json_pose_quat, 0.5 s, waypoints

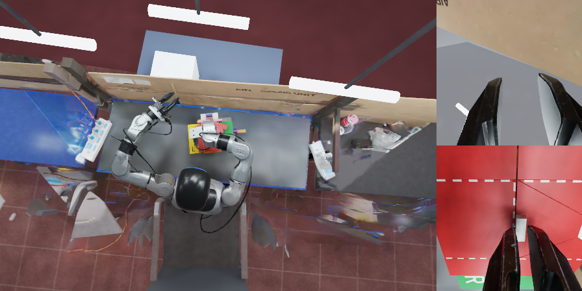R 266 -5 155, 1 0 -100, 97 25 1, 8. L 372 155 333, 78 -62 -5, 62 79 -7, 25. Camera 55 -72 1270, 15 2 -99, 15 -99 0
{"right": {"position": [0.266, -0.005, 0.155], "rotation": [0.006, 0.614, 0.789, 0.003], "gripper": 0.008}, "left": {"position": [0.372, 0.155, 0.333], "rotation": [0.642, 0.213, 0.693, -0.249], "gripper": 0.025}}

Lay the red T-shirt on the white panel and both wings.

{"right": {"position": [0.265, -0.006, 0.152], "rotation": [0.005, 0.614, 0.789, 0.000], "gripper": 0.000}, "left": {"gripper": 0.027}}
